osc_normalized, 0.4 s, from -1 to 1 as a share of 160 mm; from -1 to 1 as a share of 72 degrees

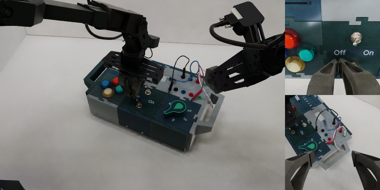R 291 -164 227, 59 29 -76, 47 -88 3, 71. L 341 42 111, -5 4 -100, -41 -91 -2, 0. Camera -129 -13 617, 67 4 -74, 4 -100 -2

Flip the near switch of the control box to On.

[-0.107, 0.046, -0.033, 0.115, 0.275, -0.321, -1.00, -0.100, -0.061, 0.004, 0.018, 0.022, -0.001, 1.00]
